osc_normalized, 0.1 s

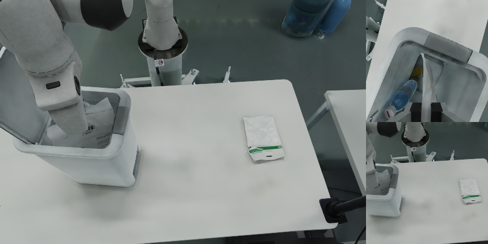R 586 -220 396, -1 0 -100, 98 18 -1, 9. Camera 915 -42 859, -47 8 -88, 15 99 1

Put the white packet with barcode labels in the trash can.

[0.004, -0.003, -0.086, 0.000, -0.002, -0.024, 1.00]
